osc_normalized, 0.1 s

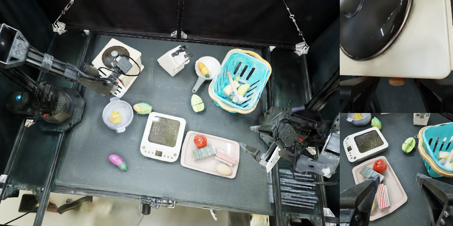R -92 -258 192, 49 71 -50, 82 -57 -1, 60. L 142 279 60, 60 24 -76, -38 -75 -54, 49. Camera -299 -10 877, 36 2 -93, 9 -100 2

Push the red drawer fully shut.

[0.000, 0.000, 0.000, 0.000, 0.000, 0.000, -1.00, 0.016, -0.007, 0.001, 0.000, 0.000, 0.000, -0.60]
